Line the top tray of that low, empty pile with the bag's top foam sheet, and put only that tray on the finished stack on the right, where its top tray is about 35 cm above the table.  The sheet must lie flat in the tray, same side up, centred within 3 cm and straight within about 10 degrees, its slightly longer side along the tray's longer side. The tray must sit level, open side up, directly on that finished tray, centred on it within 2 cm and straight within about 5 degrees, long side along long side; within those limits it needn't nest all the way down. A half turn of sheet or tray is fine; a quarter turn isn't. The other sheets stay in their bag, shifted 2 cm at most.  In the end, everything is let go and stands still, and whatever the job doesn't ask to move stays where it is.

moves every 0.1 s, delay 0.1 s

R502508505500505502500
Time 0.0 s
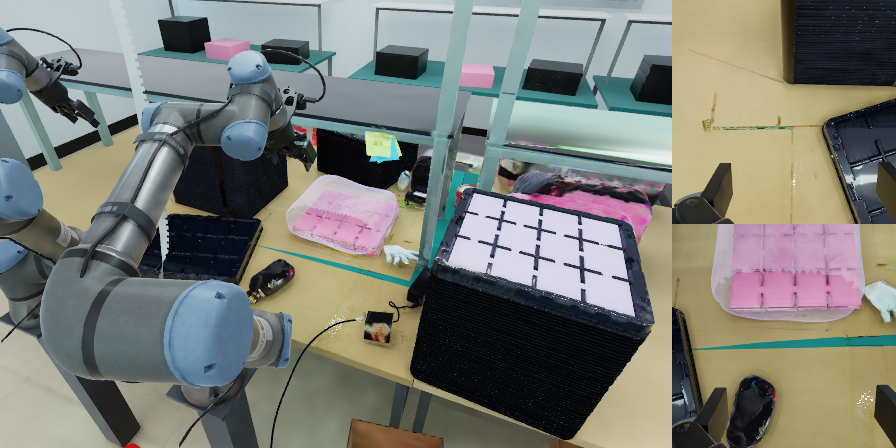C535 R471614473518587546592502461088 L304613544519586547592501460087

R503516510499509503500
R507531519499517506490
R508539525498522508490
R511551531498529511482
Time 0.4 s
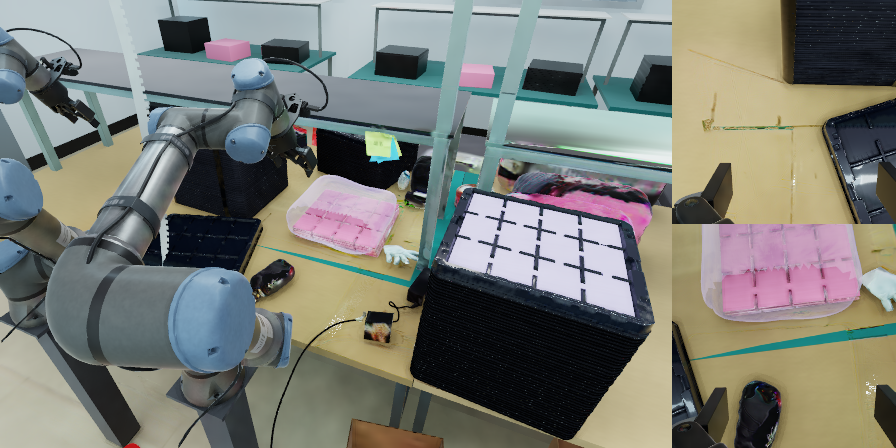C535 R472621477519588542585506448083 L304613544519586547592501460087

R512555534498532512492
R513559535498533513484
R512558536498533513492
R512559536498533513483
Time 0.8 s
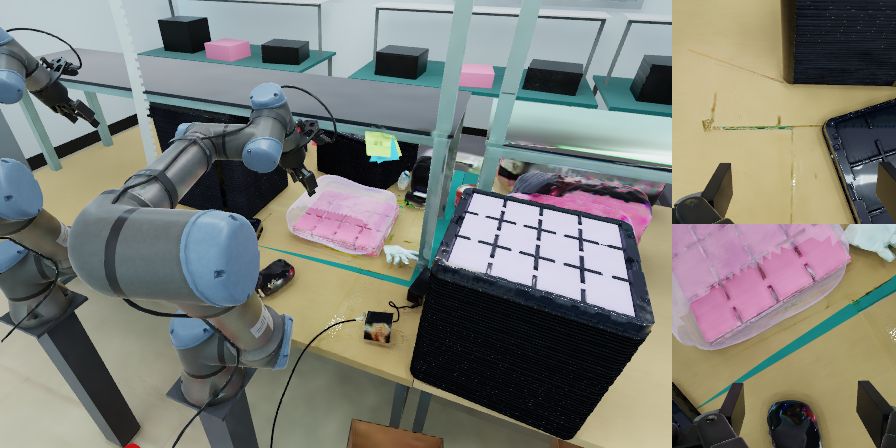C535 R477641490520593532556516419066 L304613544519586547592501460087

R512558536498533512492
R512559535498533512483
R511557536498533512492
R511558536498533513483
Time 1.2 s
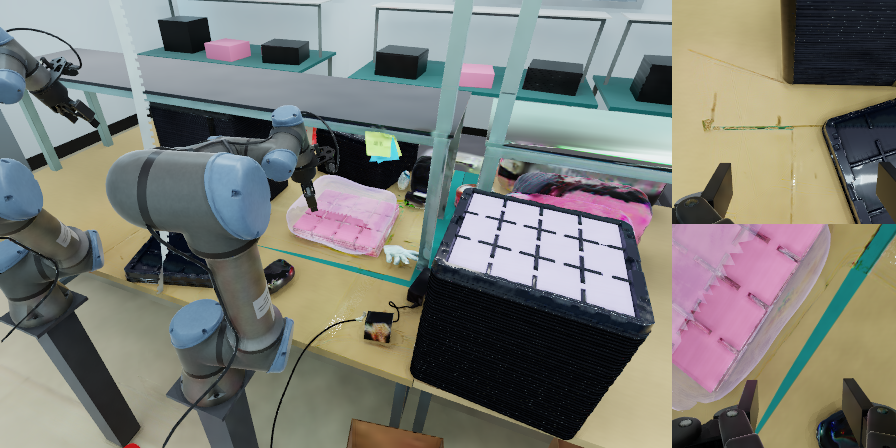C535 R481663503517596522515519403050 L304613544519586547592501460087

R512558537498533513492
R512559536498530512486
R512559535498528510493
R510555529499518506493
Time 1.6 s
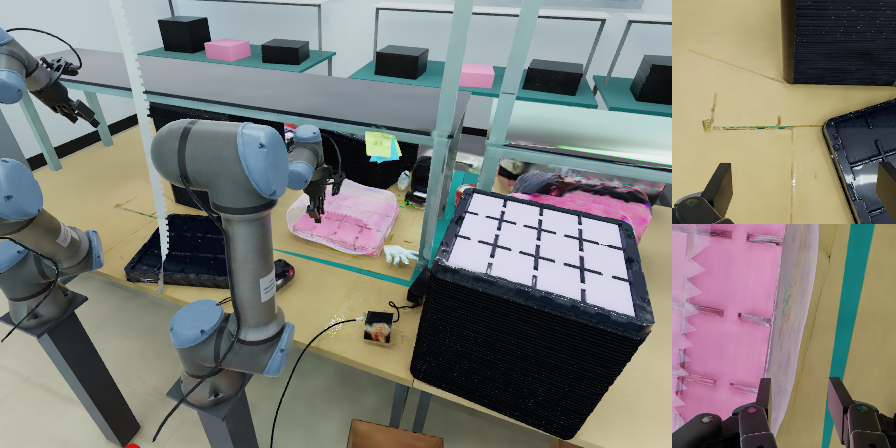C535 R485685516508599514472516405035 L304613544519586547592501460087

R509549523500509503500
R506535515
R504525510
R501511505
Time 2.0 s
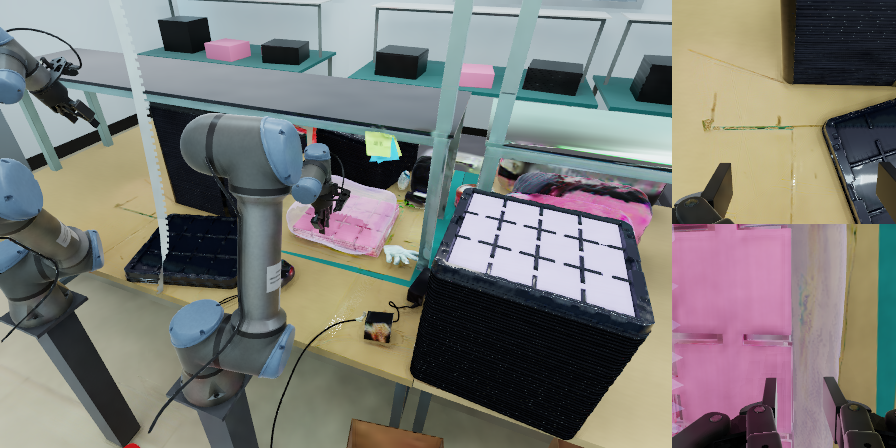C535 R488701523506599512461514409031 L304613544519586547592501460087

R501504502
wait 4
R501506503500501500500
R502512504
R502515504
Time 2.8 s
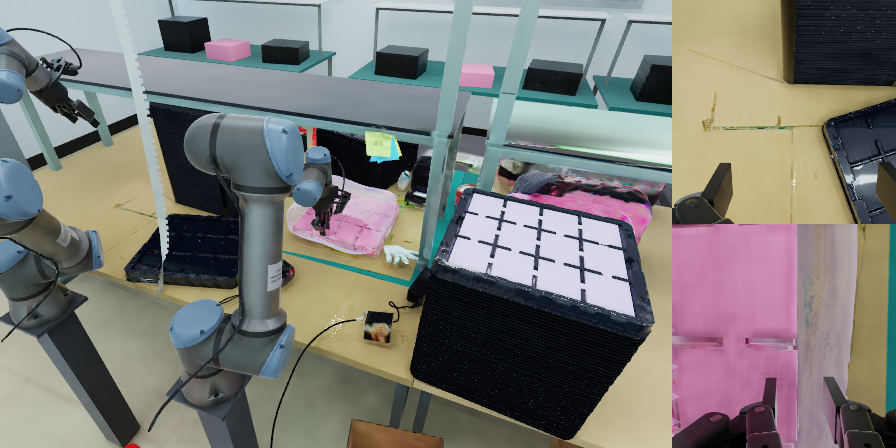C535 R489705525506599512460514409031 L304613544519586547592501460087

R502512501
R501507500500501500492
R500504499500500500492
R500501499500500500479
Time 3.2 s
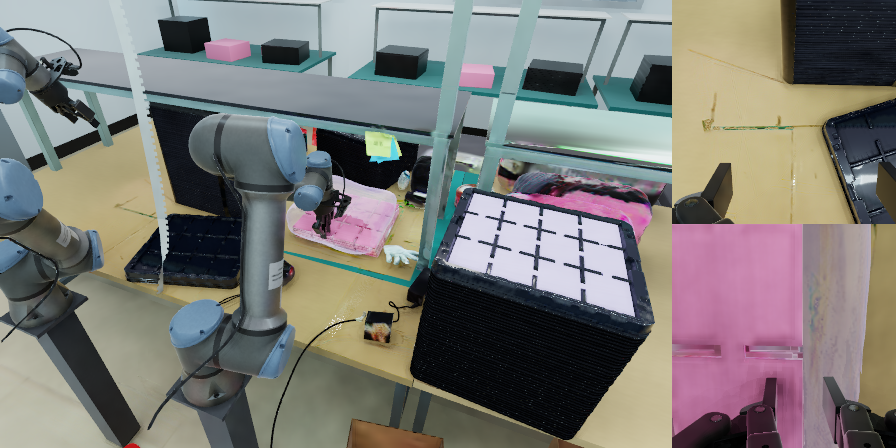C535 R489708525506599513459514410027 L304613544519586547592501460087

R500500499499500500486
R500499499499500500478
R500498500500500500490
R500499500500500500491
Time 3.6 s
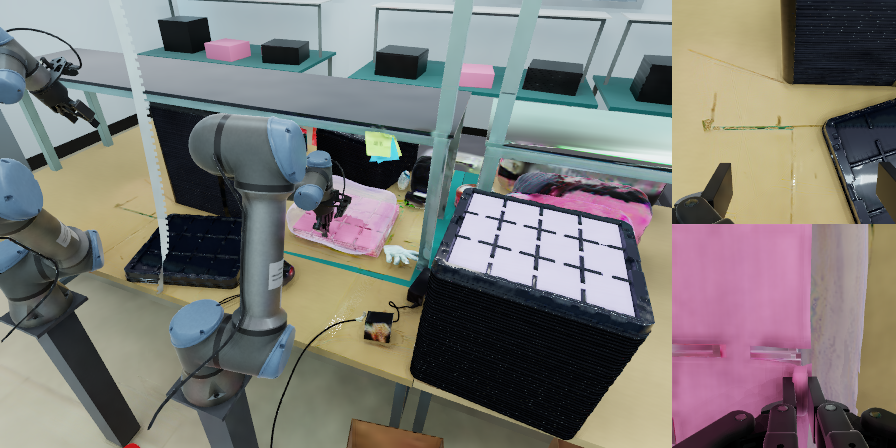C535 R489708525506599512460513410009 L304613544519586547592501460087

R500499500500500500492
hold
hold
hold
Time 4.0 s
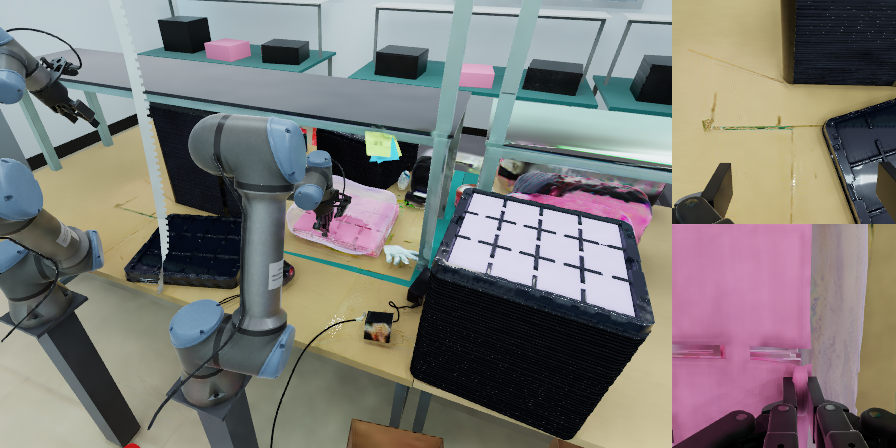C535 R489707525506599512460513409009 L304613544519586547592501460087

R497492494
R495485488
R487479470
R481478457
R475474444
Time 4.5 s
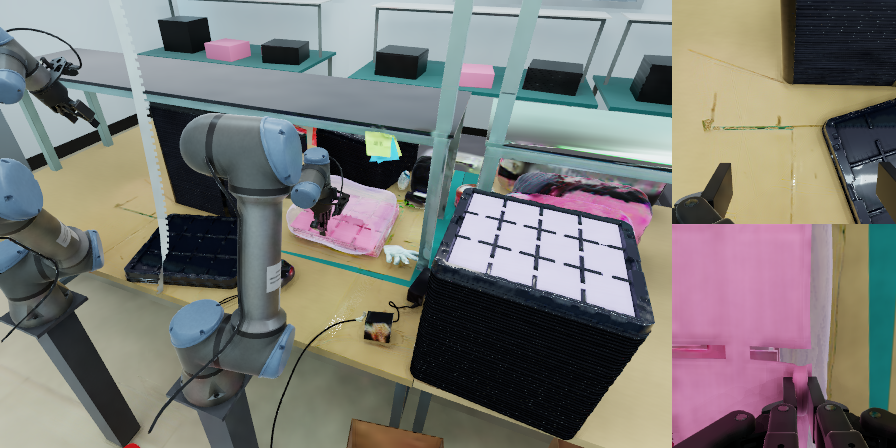C535 R486702518506599512460513409009 L304613544519586547592501460087

R474473440
R477472445
R480471453
R487477468
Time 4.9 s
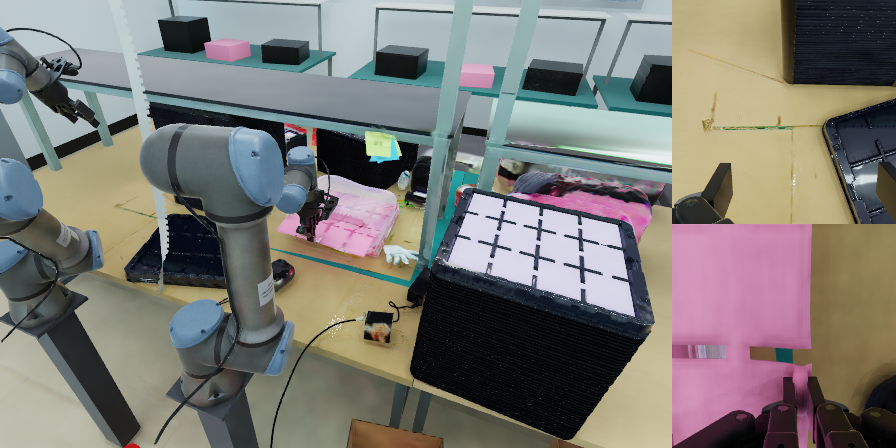C535 R477691498506599512460514410009 L304613544519586547592501460087

R490484478
R496494490
R498498495
R500502499
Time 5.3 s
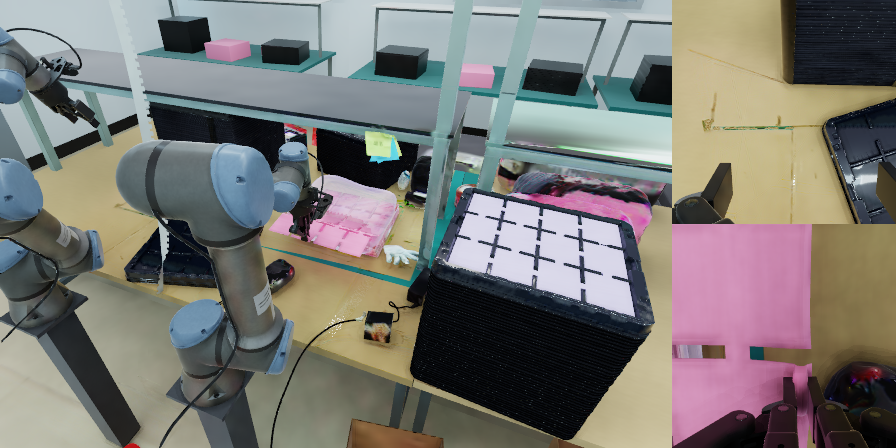C535 R474686491506599513460514410009 L304613544519586547592501460087

R500502499
R500502499
hold
hold
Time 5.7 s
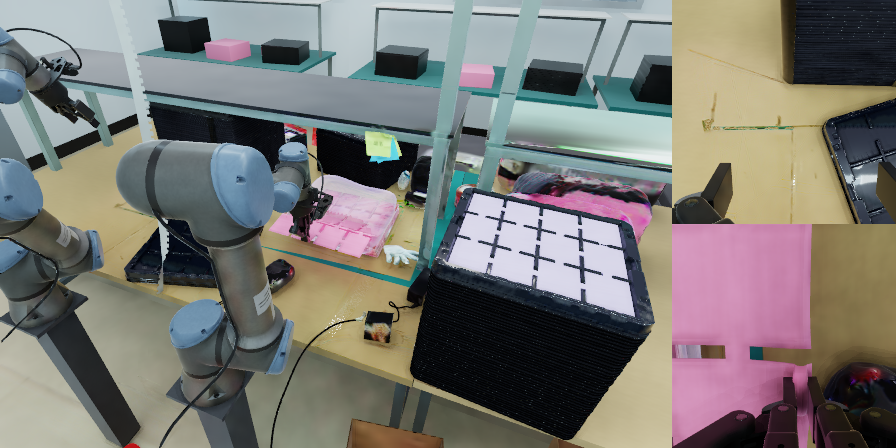C535 R474686491506599512460513409009 L304613544519586547592501460087

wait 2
R498492497
R497484494
R494468488
R493459486
R488446485
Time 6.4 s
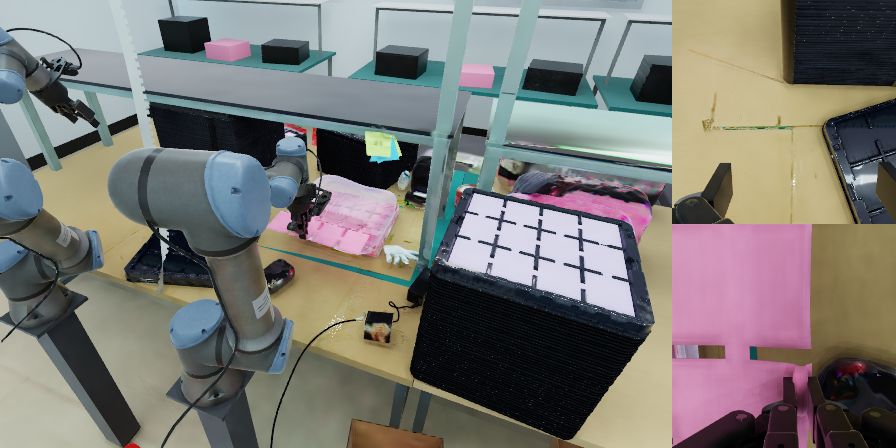C535 R472679488506599512460513409009 L304613544519586547592501460087

R485441488
R483444493
R484452497
R488467499
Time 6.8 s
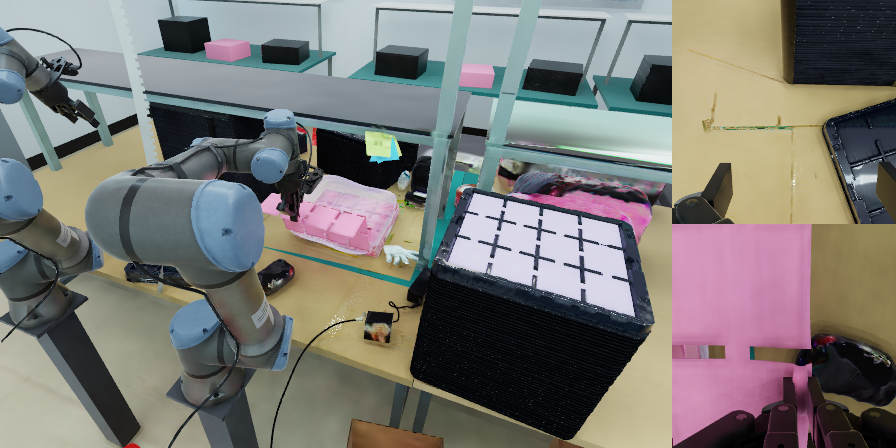C535 R466658483506599512460513409009 L304613544519586547592501460087

R491476499
R496489500
R498494501
hold
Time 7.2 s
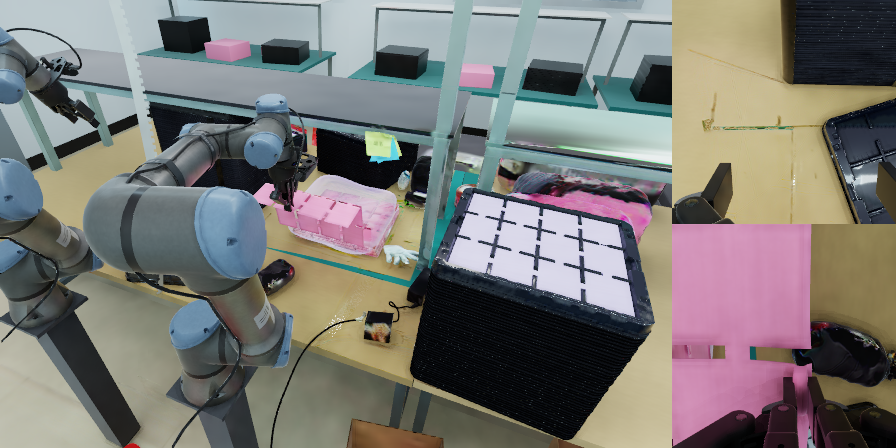C535 R464652483506599512460513409009 L304613544519586547592501460087

hold
hold
hold
hold
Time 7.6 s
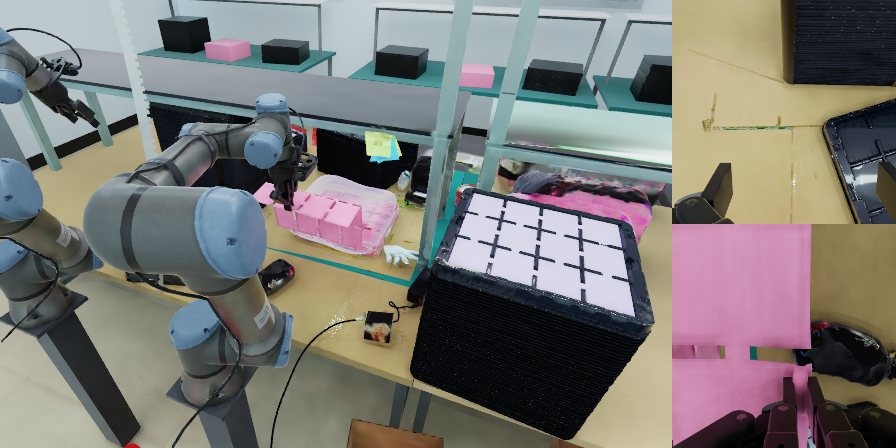C535 R464652483506599512460513409009 L304613544519586547592501460087

hold
hold
hold
hold
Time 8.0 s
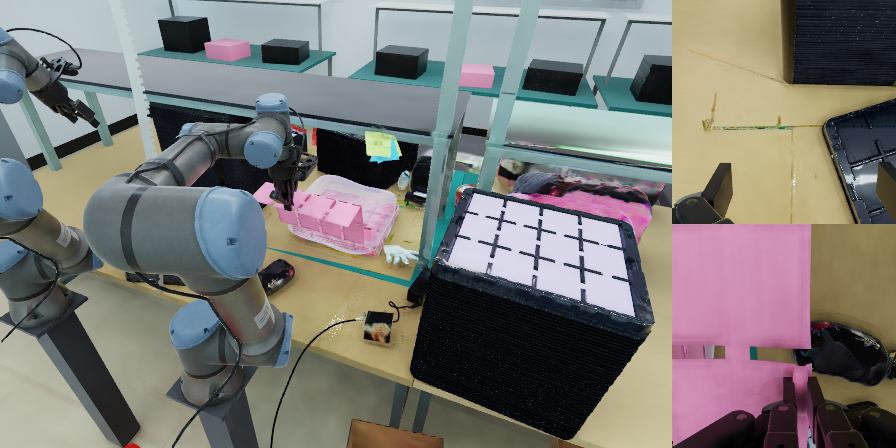C535 R464652483506599512460513409009 L304613544519586547592501460087

hold
hold
hold
hold
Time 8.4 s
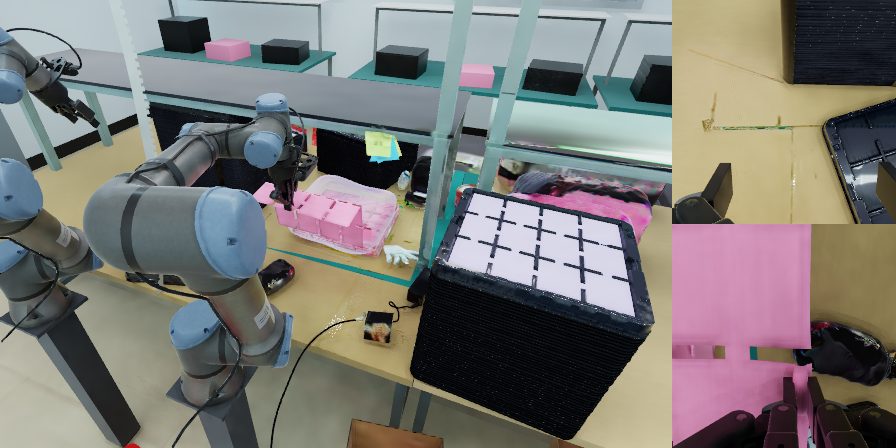C535 R464652483506599512460513409009 L304613544519586547592501460087

hold
R491500504
R482500509500498500492
R464501519500495500492
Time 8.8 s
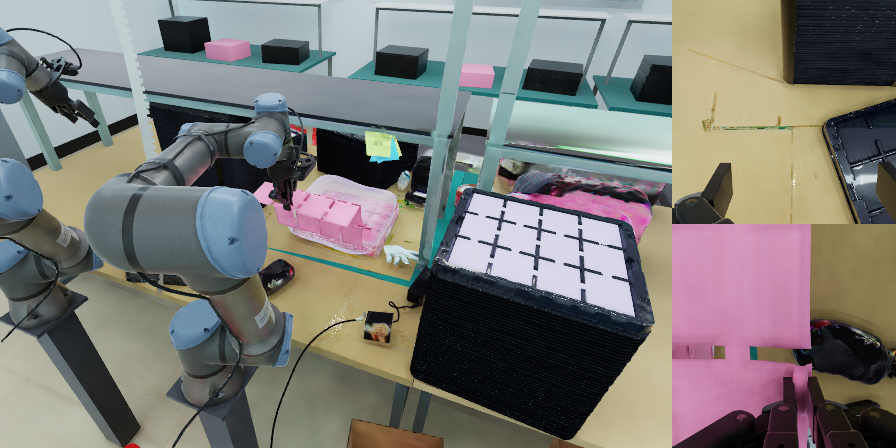C535 R461652485506599512460513409009 L304613544519586547592501460087

R452501525500494500492
R439501532500493500492
R436500534501492500492
R433501536501491500492
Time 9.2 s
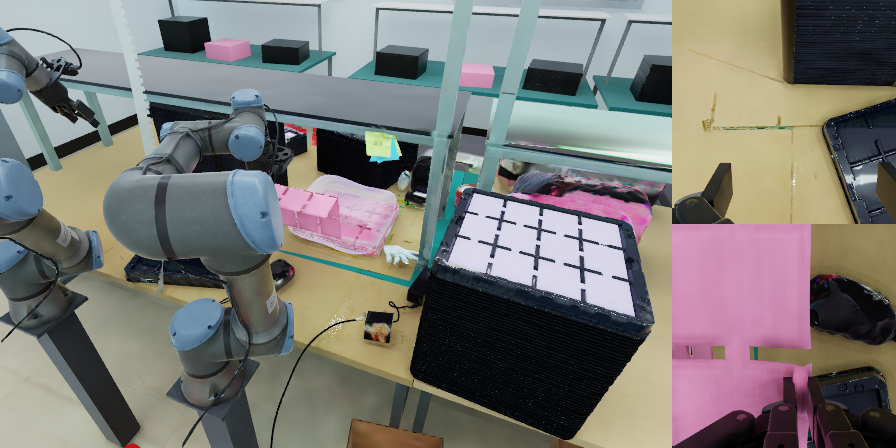C535 R444652494505599512467513407009 L304613544519586547592501460087

R433501535500492500492
R433501535500492500492
R433501535500492500492
R433501535500492500492
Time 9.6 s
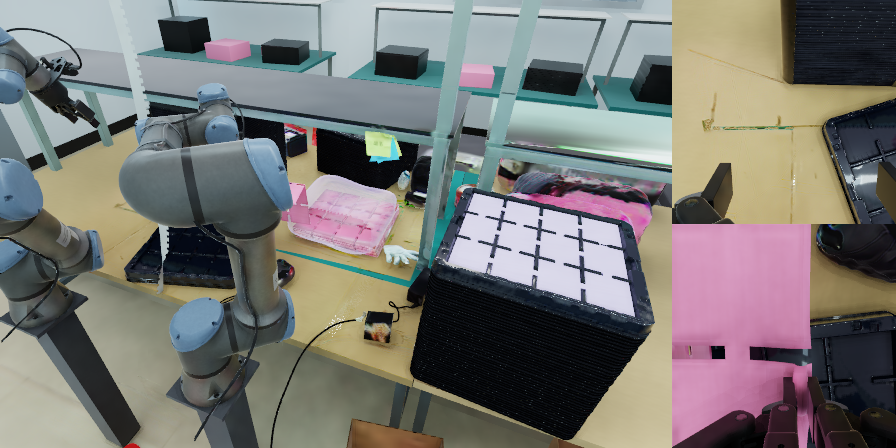C535 R420652507503599513477514404009 L304613544519586547592501460087

R433501535500492500492
R433503532500493500492
R433504529500494500492
R437507521500496500492
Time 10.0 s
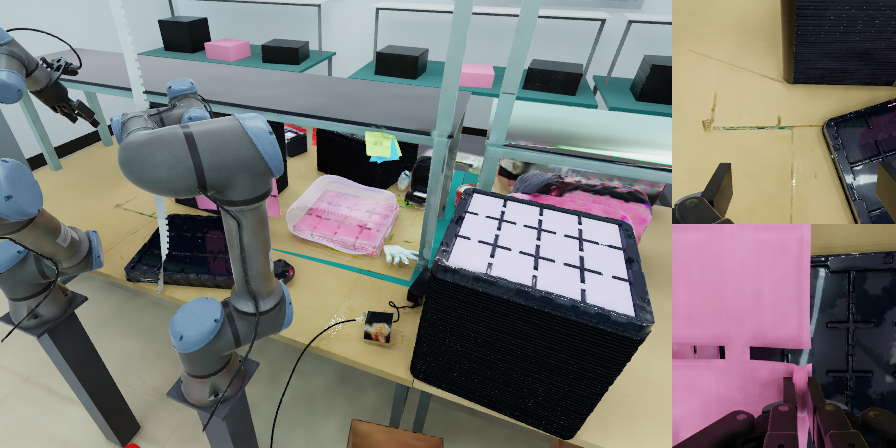C535 R395653520502599514487514402009 L304613544519586547592501460087

R441509516
R452517506
R461523500
R478529485
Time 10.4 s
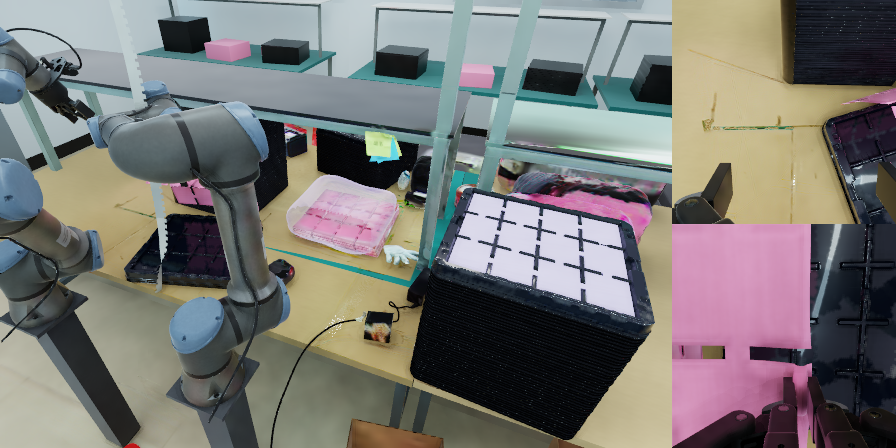C535 R373658525501599514490514402009 L304613544519586547592501460087

R490530475
R497529462
R496527456
R495533453
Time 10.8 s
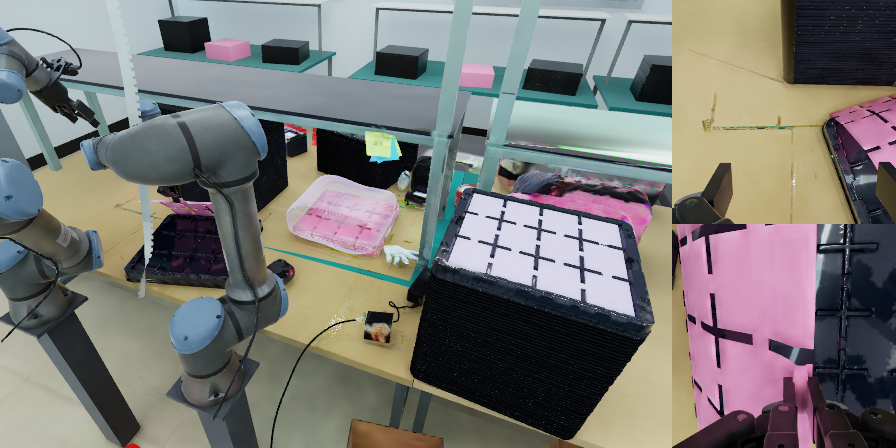C535 R370667515502599514490514401009 L304613544519586547592501460087

R495538455
R496545460498500501492
R497548463497500501492
R497551467496500501492
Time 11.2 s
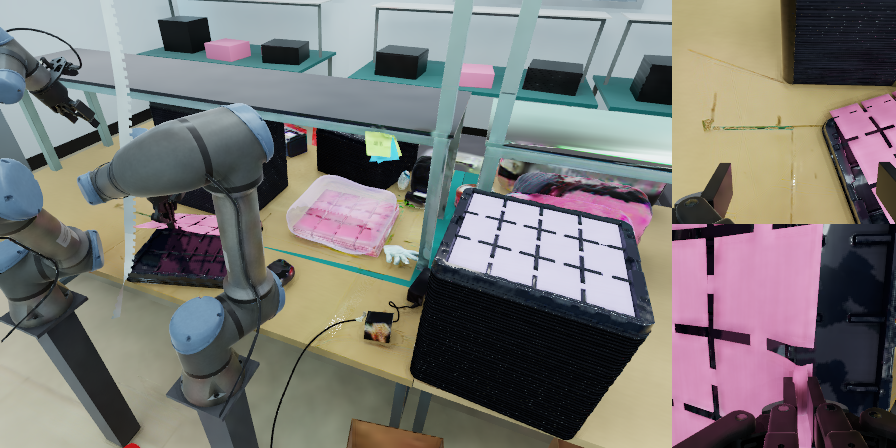C535 R368684498501599512489512401009 L304613544519586547592501460087

R497552470497500500492
R498549476
R499545479
R499533483
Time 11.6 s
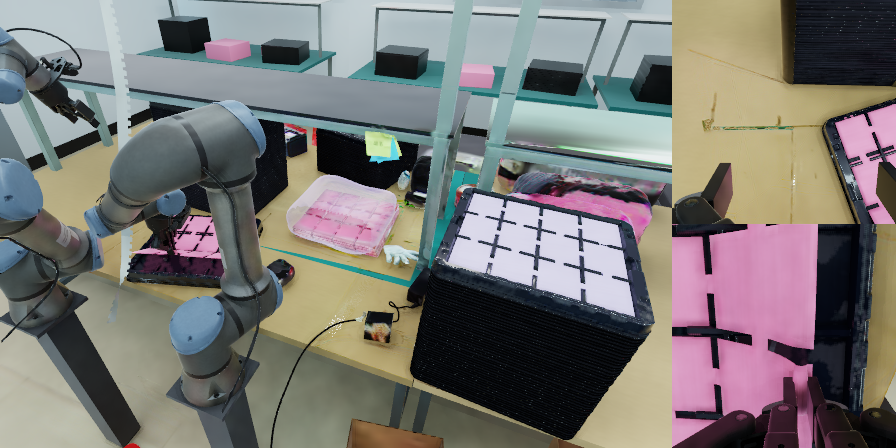C535 R367702488501600510489510401009 L304613544519586547592501460087

R499524484
R500511491
R500505496
hold
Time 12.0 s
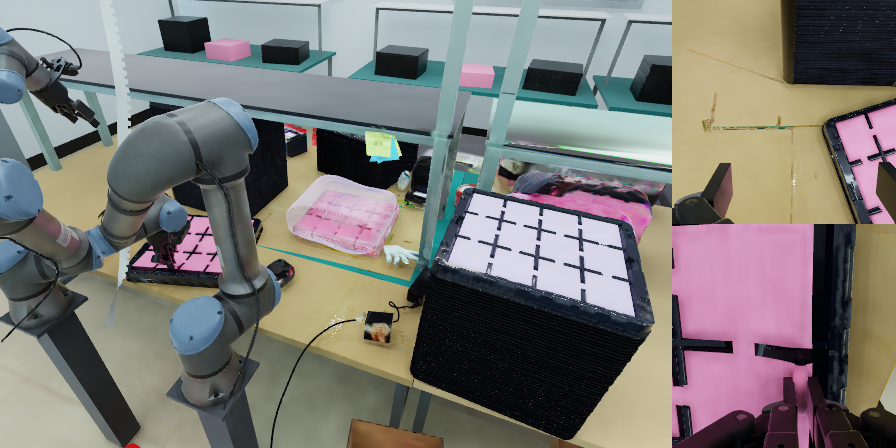C535 R366707484501600509489509401009 L304613544519586547592501460087

hold
hold
hold
R501502497499499500492
R502503495
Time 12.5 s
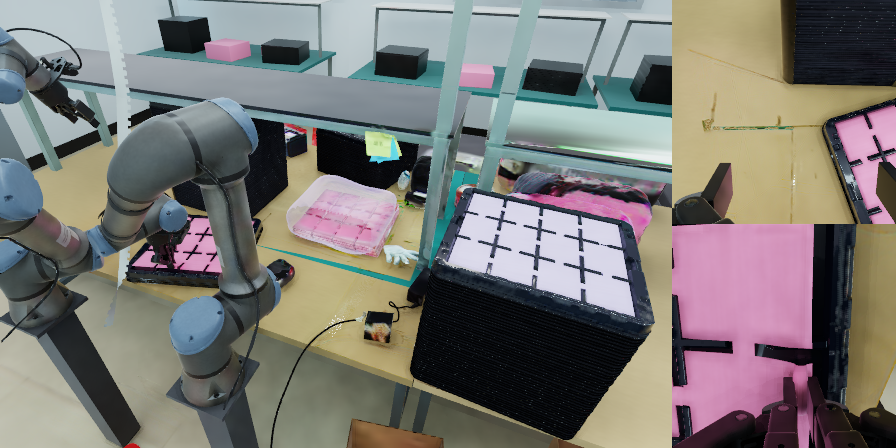C535 R366707484501600509490509401009 L304613544519586547592501460087

R502502495500498500514
R501501498500499500511
R500500500500499500511
hold
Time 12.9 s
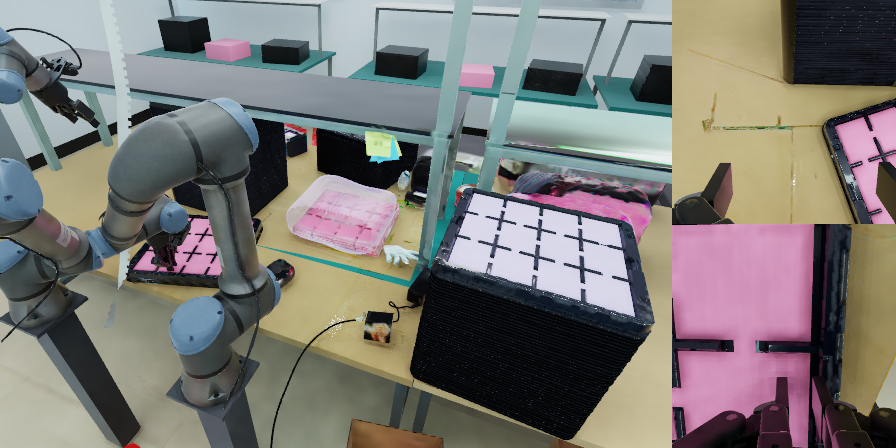C535 R367708483501600509491509401019 L304613544519586547592501460087

hold
hold
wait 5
R500500500500500500513
R500500500500500500513
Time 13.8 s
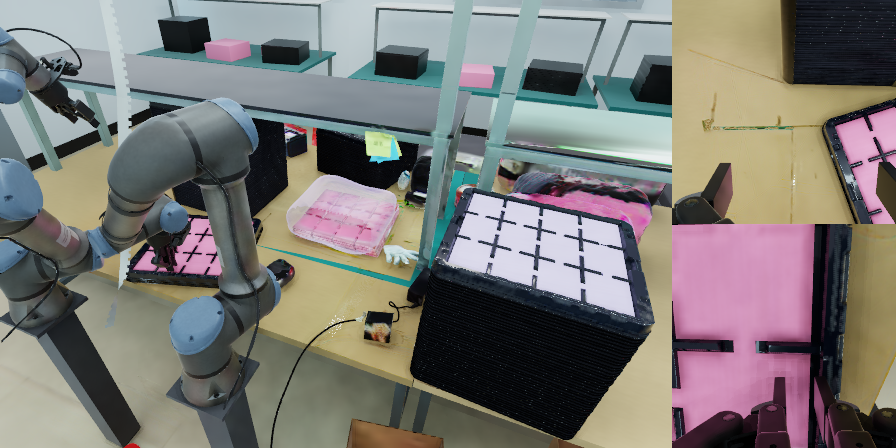C535 R367708483501600509491509401020 L304613544519586547592501460087

R500500500500500500513
hold
hold
hold
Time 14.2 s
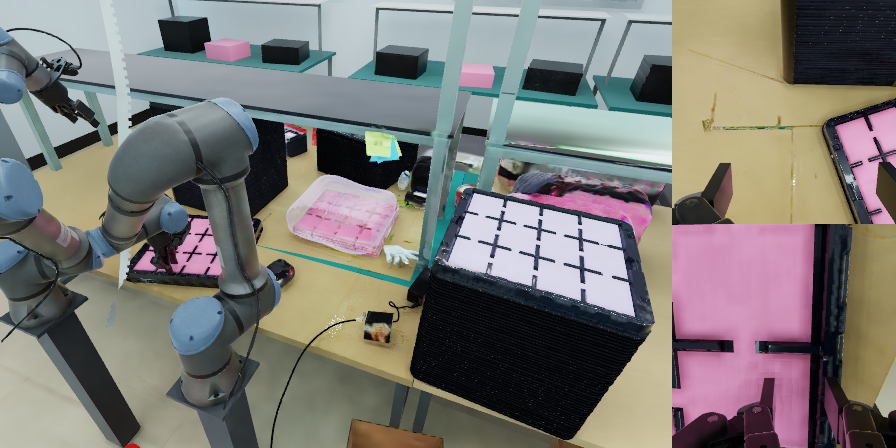C535 R367708483501600509491509401033 L304613544519586547592501460087

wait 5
R499490502
R498480504
R489478514500489500500
R482485521499478499500
R475494528499468499500
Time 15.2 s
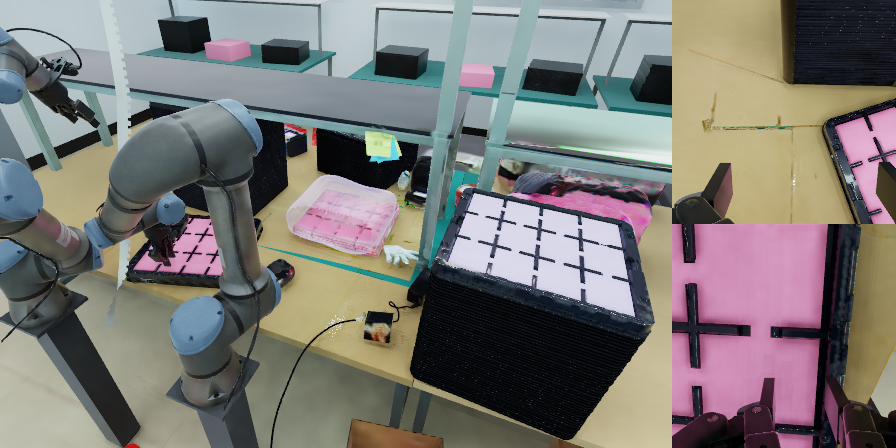C535 R363702488500600508504508400033 L304613544519586547592501460087

R474498529498465498500
R472501530498463498500
R472501530498463498500
R473502530498463499500
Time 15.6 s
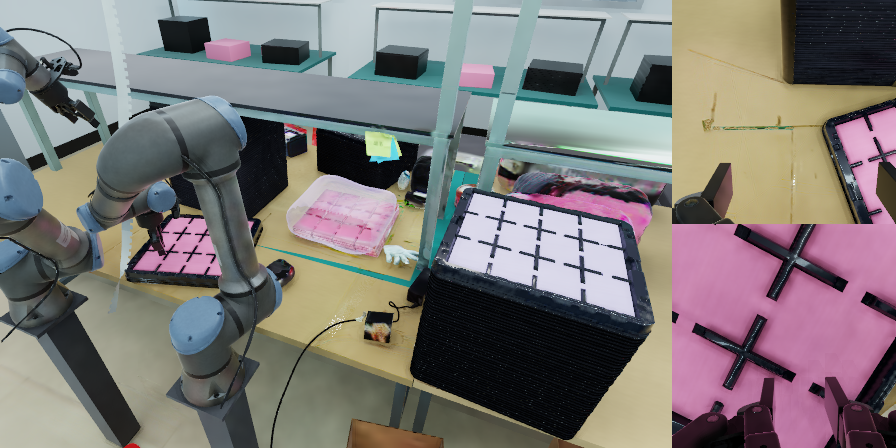C535 R355701497499600506543506410033 L304613544519586547592501460087

R473502531498463499500
R473502530498463498500
R473501530498464498500
R473501530498464498500
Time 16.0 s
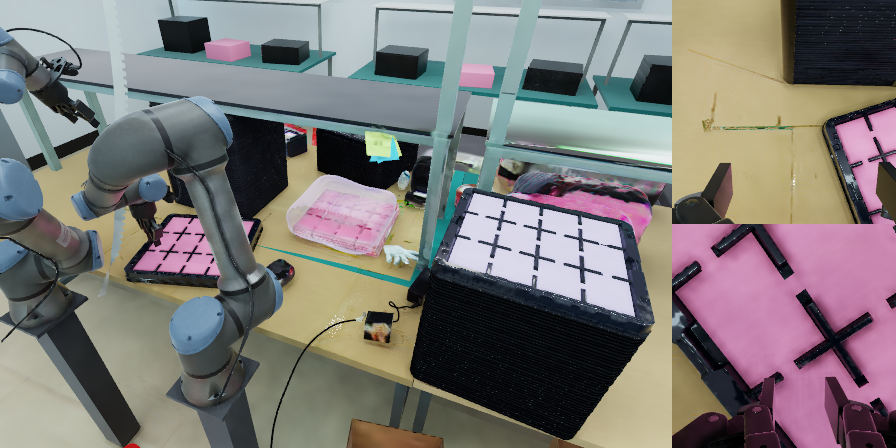C535 R345702509499600503580503440033 L304613544519586547592501460087

R473502530498464499500
R476507527498468499500
R479511525498472499500
R487516516499484499500
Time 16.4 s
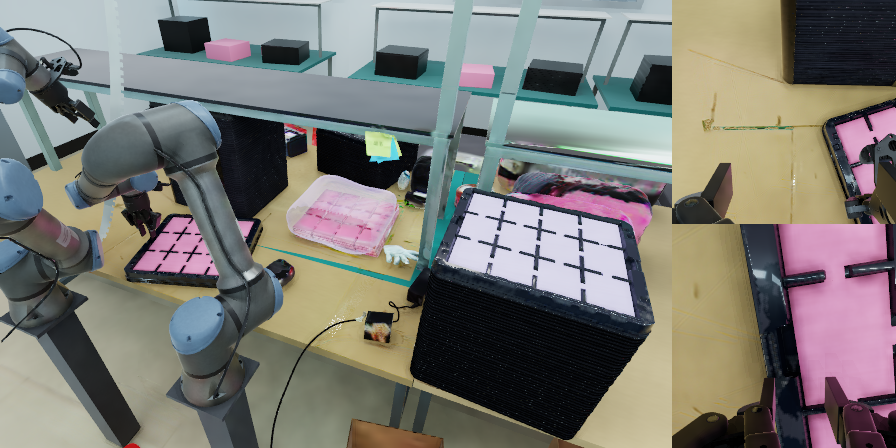C535 R335703520500600500598500479033 L304613544519586547592501460087

R493519509500493499500
R499513503
R500507501
hold
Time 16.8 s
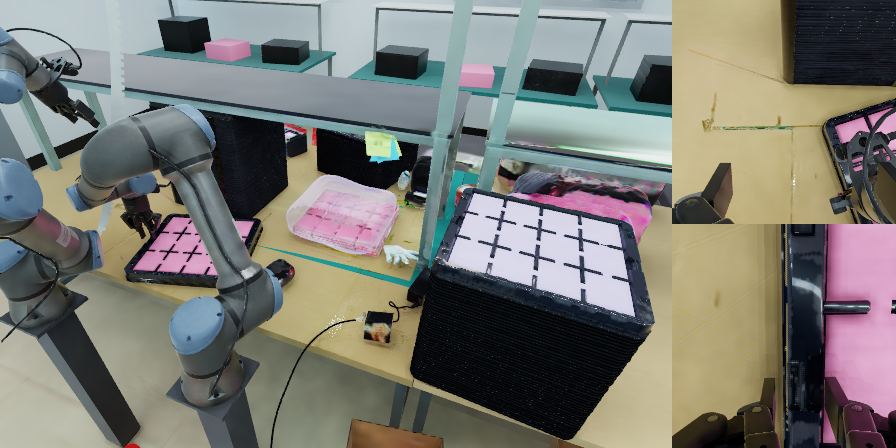C535 R333708523500600500599499489033 L304613544519586547592501460087

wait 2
R502504500
R504508499
R504507499
R502504500
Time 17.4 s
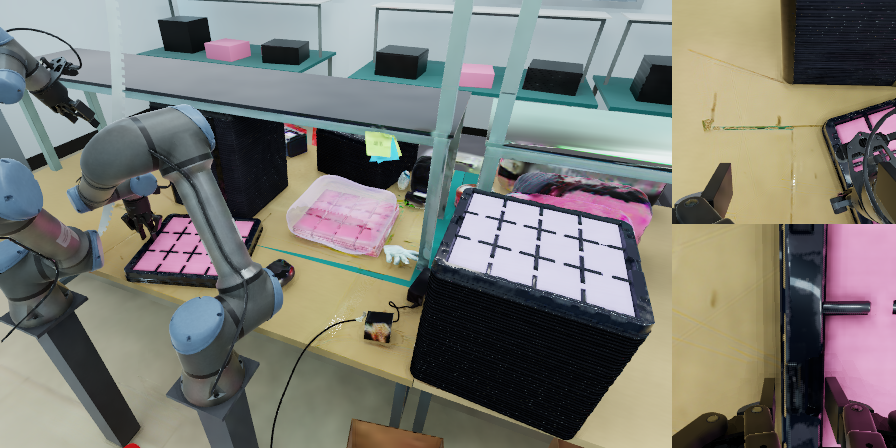C535 R333710523501600500599499489033 L304613544519586547592501460087

hold
hold
hold
hold
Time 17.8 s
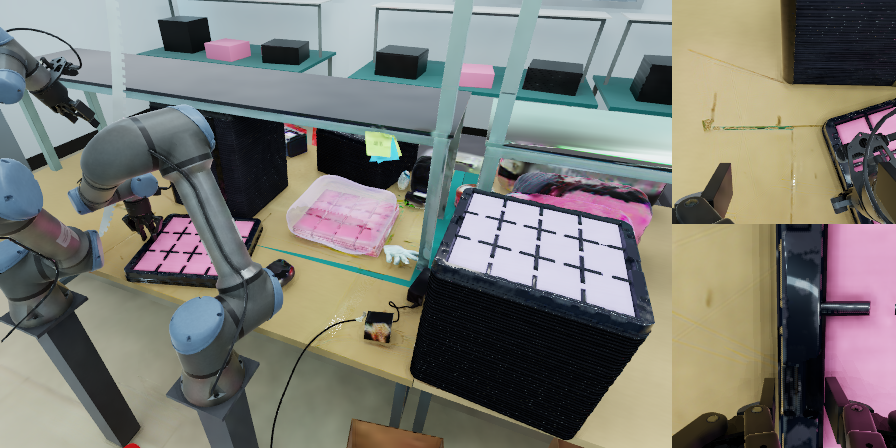C535 R334710523501600500599499489033 L304613544519586547592501460087

R500500501
R500501501
R500502501
R500502500500501501500
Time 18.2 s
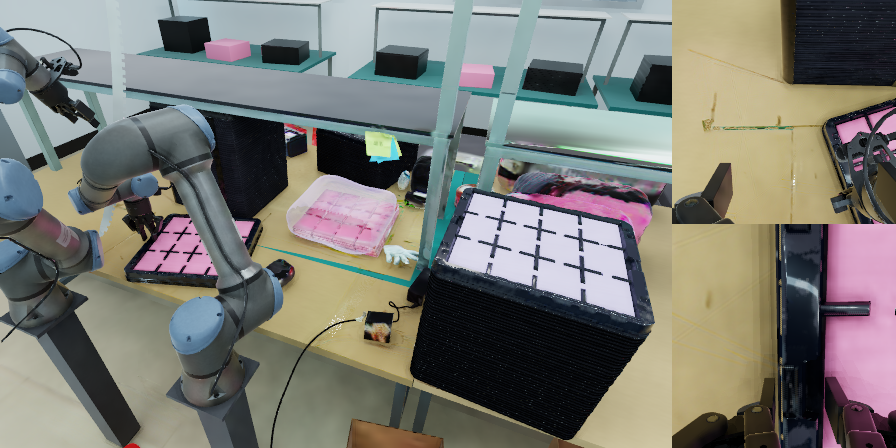C535 R334711523501600500599499489033 L304613544519586547592501460087

R500502500
R501503499
R501503499
R501503499
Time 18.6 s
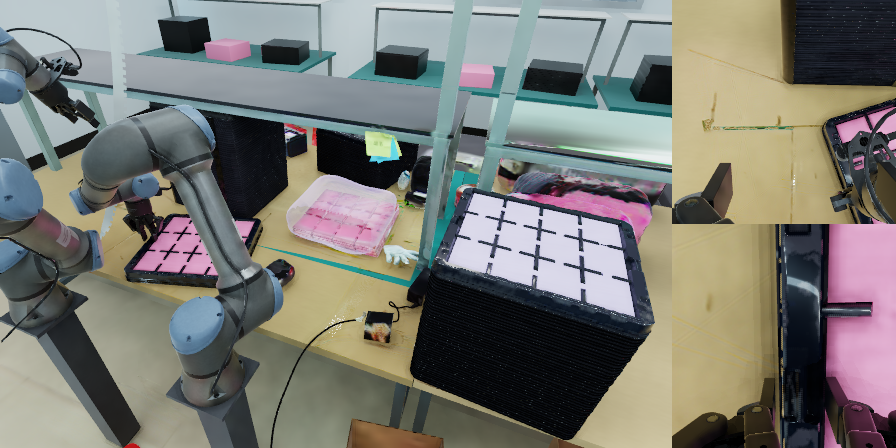C535 R334711524500600500599500488033 L304613544519586547592501460087

R501503499
R500500500
hold
R500499500
hold
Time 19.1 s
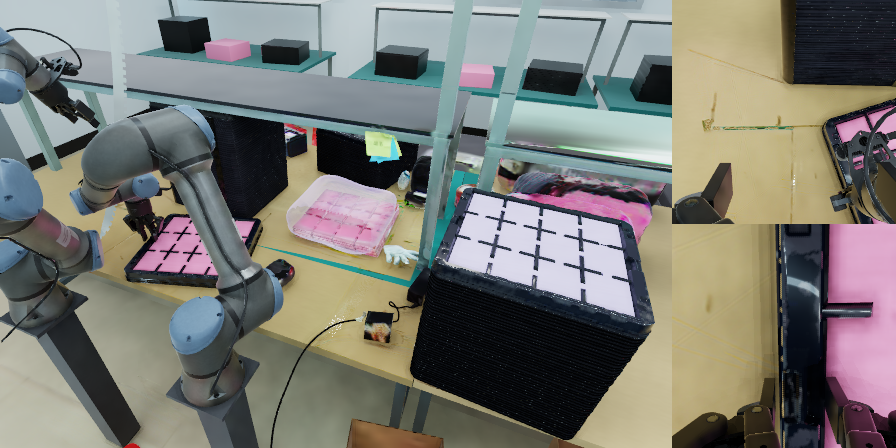C535 R334711524500600500599500488033 L304613544519586547592501460087

hold
R501500498500500500468
R501499497500499500468
R501499497500499500468
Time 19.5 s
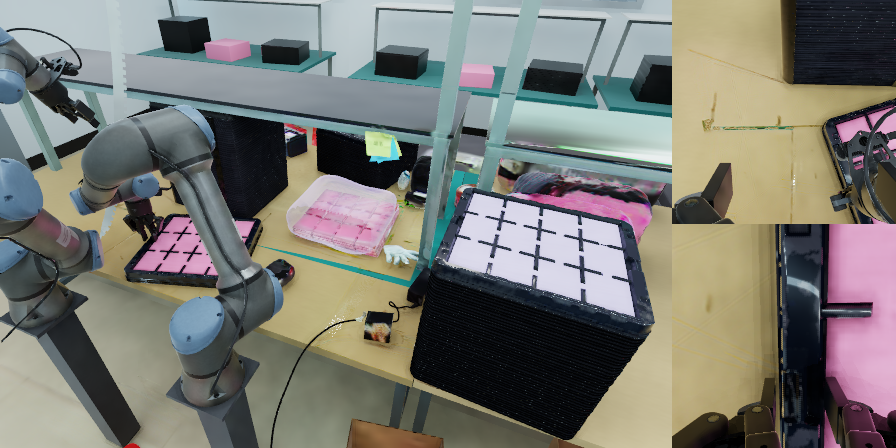C535 R334711524500600500599500488026 L304613544519586547592501460087

R500499498500500500481
R499499499500500500481
R500499499500500500481
R500492499
